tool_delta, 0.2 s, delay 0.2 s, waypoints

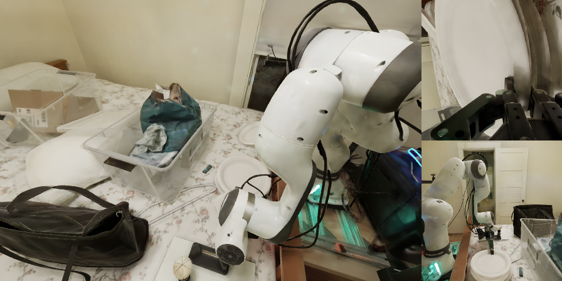R 156 646 423, 22 51 83, -17 86 -48, 14. Camera 692, 5 64 77, 100 -7 0

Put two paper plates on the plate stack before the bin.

R493501500500497500510
